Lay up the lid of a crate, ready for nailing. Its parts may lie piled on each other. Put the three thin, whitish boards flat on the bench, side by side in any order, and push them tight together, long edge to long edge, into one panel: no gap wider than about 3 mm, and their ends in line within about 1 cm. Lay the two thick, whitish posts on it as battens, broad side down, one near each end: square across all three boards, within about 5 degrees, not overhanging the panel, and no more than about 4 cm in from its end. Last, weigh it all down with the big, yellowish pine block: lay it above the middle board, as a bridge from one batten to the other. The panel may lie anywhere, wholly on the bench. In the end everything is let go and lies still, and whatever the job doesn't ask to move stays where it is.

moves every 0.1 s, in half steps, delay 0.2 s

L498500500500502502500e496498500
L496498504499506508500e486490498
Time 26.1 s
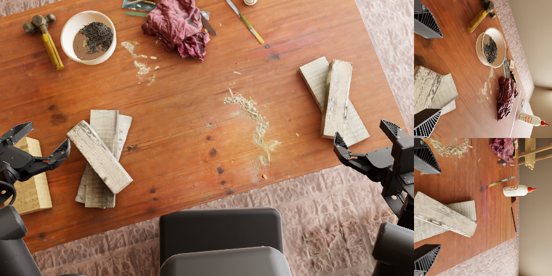C580 R583696295481556580597497525108e576686170 L390699294534558574591499459109e405682176

L491496507500512516500e470480498
L489496509499520522500e456470497
L487500511499526528500e444458497
L491500511498532534500e436446500
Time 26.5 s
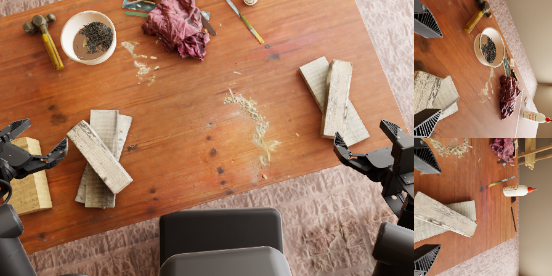C580 R583696295481556580597497525108e576686170 L389698296533561572588507454109e401679176

L495502511498536538500e429436506
L501504512495544540500e426426513
L507510511493550541500e425416523
L515514508491554541500e428410534
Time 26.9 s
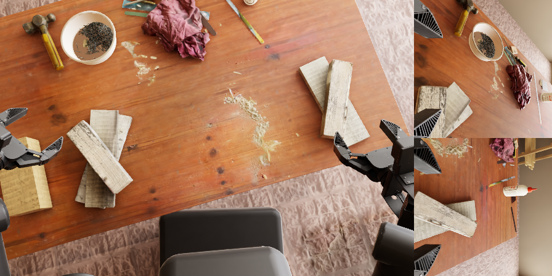C580 R583696295481556580597497525108e576686170 L388697299534569564570527434109e388668177

L522520503489558541500e435406543
L529528495487562539500e444402552
L534534486486564537500e453402561
L535538478484564534500e464404570
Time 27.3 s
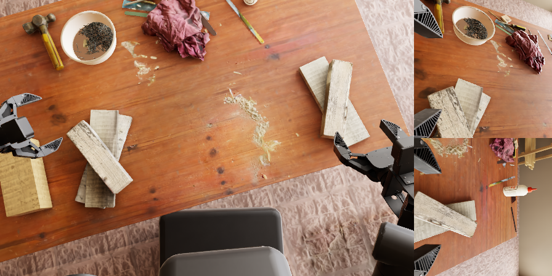C580 R583696295481556580597497525108e576686170 L391698301534580550535538414109e375652183

L534540470482564530500e475410578
L532540464479564526500e486418583
L527540459477562523500e496426586
L522536454477558521500e504436583
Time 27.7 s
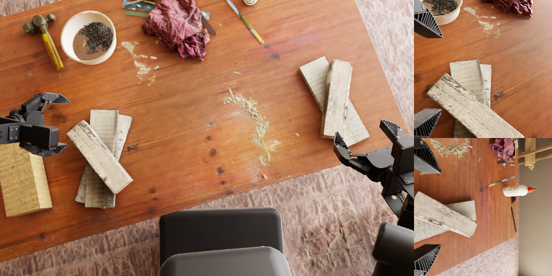C580 R583696295481556580597497525108e576686170 L400705297530593522477530407109e367631199

L522532454480552518500e511448578
L513528455480546516500e516456570
L508520465482540512500e517464562
L505516470485532508500e516474552
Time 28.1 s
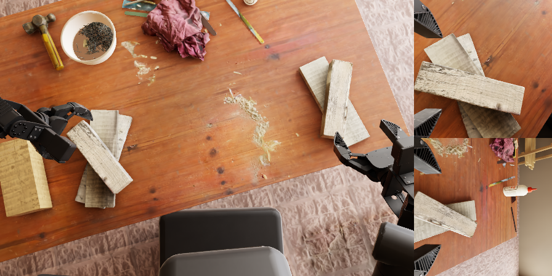C580 R583696295481556580597497525108e576686170 L404711289522597500442513419109e367620214

L503512476489524507500e514484538
L500508484493514505500e510490521
L499506492496506502500e503496510
hold
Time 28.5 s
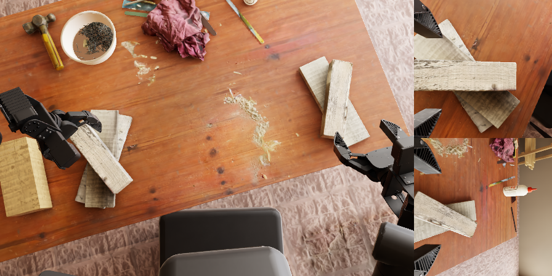C580 R583696295481556580597497525108e576686170 L406713283514598485424501435109e370614224

hold
hold
hold
L516516482500498500478
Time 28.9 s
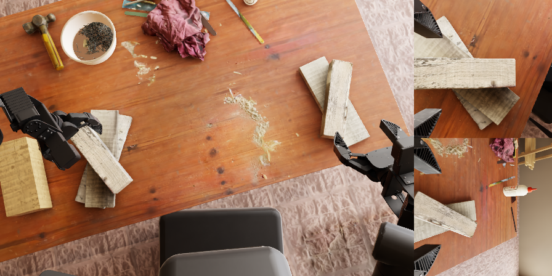C580 R583696295481556580597497525108e576686170 L406714282513598484423500436109e371613225

L530534463500496500478
L527534463500498500481
L515526478500500500491
L507524489
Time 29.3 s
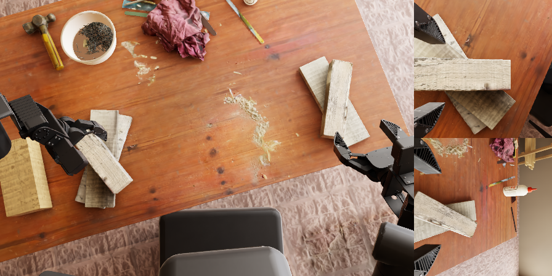C580 R583696295481556580597497525108e576686170 L409717279513598485424500435095e370615223

L505526491
L503526492
L501526494
L496526496
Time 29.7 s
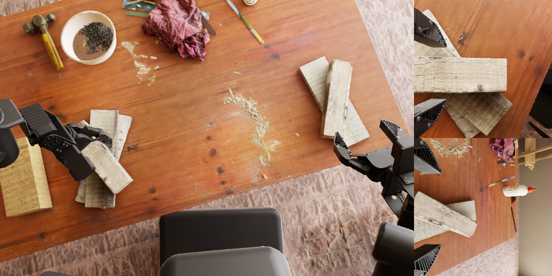C580 R583696295481556580597497525108e576686170 L411722277513598485424501435086e370616223

L496524496
L496516496498500500460
L496508496498500500460
L498502498498500500460
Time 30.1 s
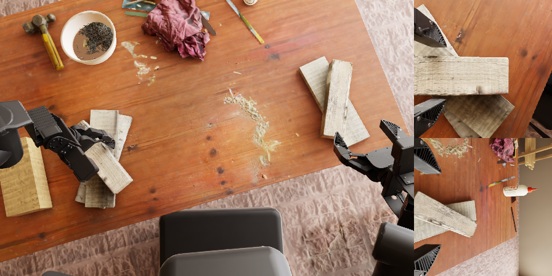C580 R583696295481556580597497525108e576686170 L411726276513598485424501435083e371616225

L498502498500500500460
L498502498500500500460
L500502498500500500460
L500486498
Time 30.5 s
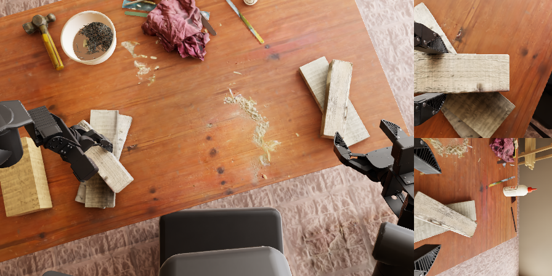C580 R583696295481556580597497525108e576686170 L411727276514598485424500435063e371616226

L498472498
L502454504
L503448506
L505464509
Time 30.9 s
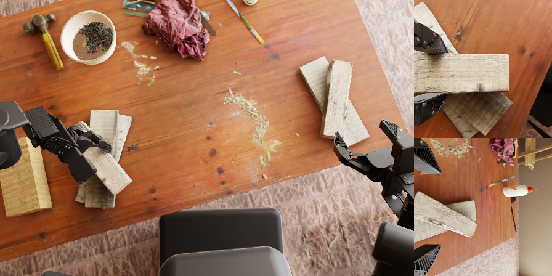C580 R583696295481556580597497525108e576686170 L410725275513598484424499435063e370616224

L505484509
L504494504
L502494504
L502494504
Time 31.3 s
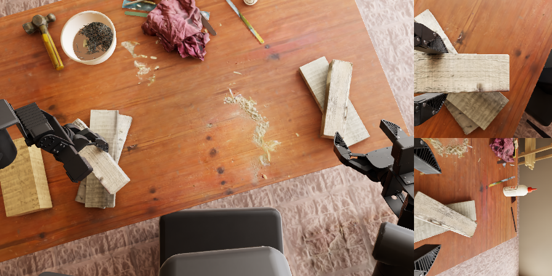C580 R583696295481556580597497525108e576686170 L411719275513598484424500435063e369616221

L502494504
L502496504
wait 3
L515500526500486500490
L528502550500472500490
L535504561500468502490
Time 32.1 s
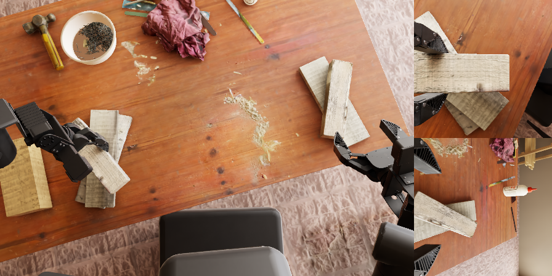C580 R583696295481556580597497525108e576686170 L412718277514598485425500434063e369616222

L533506558500466502490
L535506561500466500490
L535508561500468500490
L535508561500468502490
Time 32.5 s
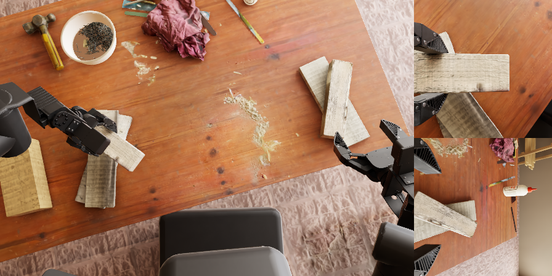C580 R583696295481556580597497525108e576686170 L419718289517598489443500418063e373612231

L535506561500468502490
L535506563500468502490
L535506563500466500490
L535506563500466500490
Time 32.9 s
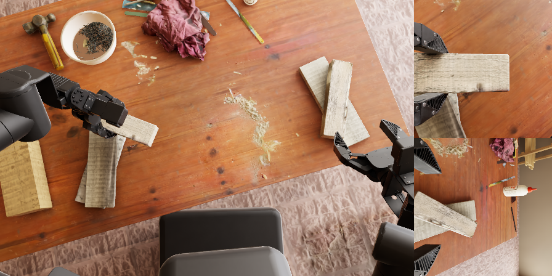C580 R583696295481556580597497525108e576686170 L426719302519598493465500407063e380611241

L533506562500466502490
L535506563500468502490
L537506563500468500490
L535506564502466500490
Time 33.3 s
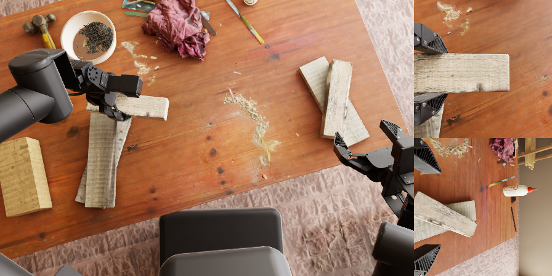C580 R583696295481556580597497525108e576686170 L433720313520598497486500401063e386611250

L535506564502466500490
L530512554500472500490
L523518543500478502490
L514532532500482502490
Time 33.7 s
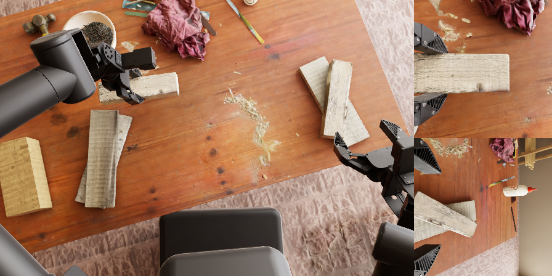C580 R583696295481556580597497525108e576686170 L441720327521598503513500401063e396614259

L511536523500488500490
L503528510500492500490
L500526504
L500526504
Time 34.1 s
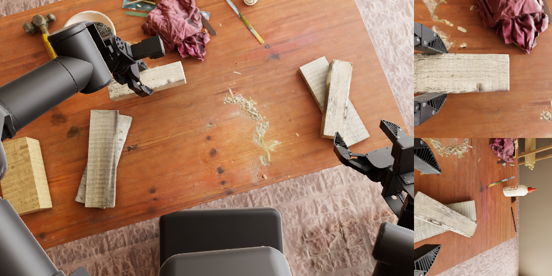C580 R583696295481556580597497525108e576686170 L445725333520598505523500403063e403618264

L500528502
L498522502
L498518502
L498516502
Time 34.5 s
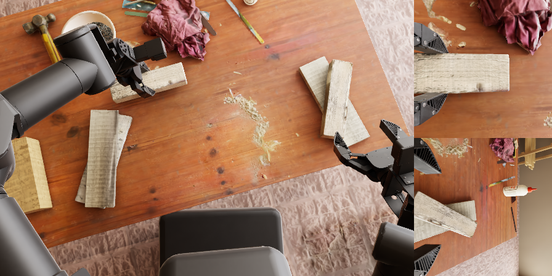C580 R583696295481556580597497525108e576686170 L445730333521598505525500403063e404621265

L500514502
L498512502
L498512502500498502490
L498512502
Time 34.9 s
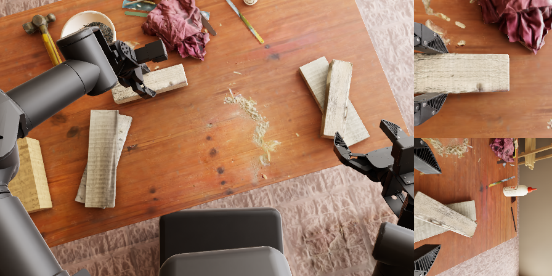C580 R583696295481556580597497525108e576686170 L445732334521598505525500403063e405623265

L500508500
L498504500
L498504502
L498504502
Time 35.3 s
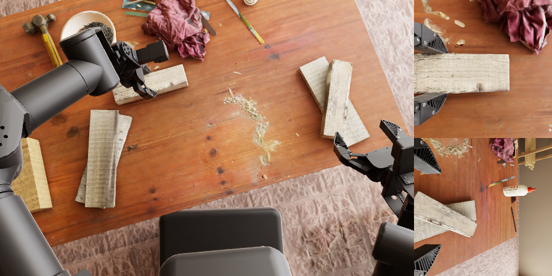C580 R583696295481556580597497525108e576686170 L445734334520598505525500403063e406623266

L498502500
hold
hold
L498500500500500500522
L498500500500500500522
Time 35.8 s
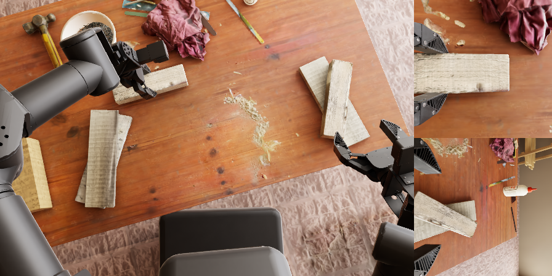C580 R583696295481556580597497525108e576686170 L445734334520598505525500403063e406624266

L498500500500500500520
L500502500500500500509
hold
hold
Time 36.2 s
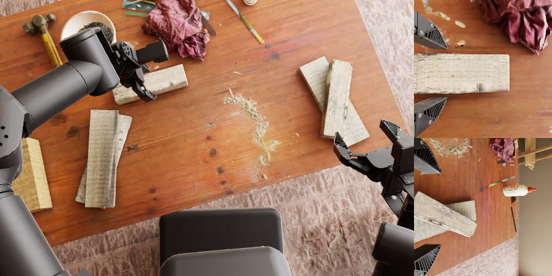C580 R583696295481556580597497525108e576686170 L445734334520598505526500403082e406624266

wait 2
L500478500
L500456500
L491440487500492500525
L485440474500484502525
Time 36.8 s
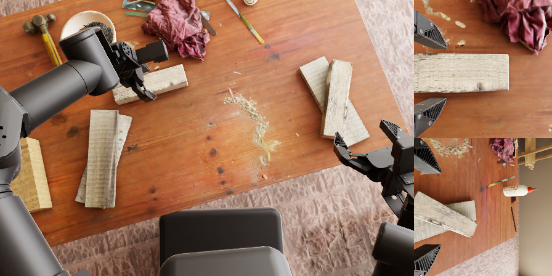C580 R583696295481556580597497525108e576686170 L445732334520598505525500403083e405622265

L477460457500474504520
L474478445500468504508
L470490432496466504500
L470492434496466504500
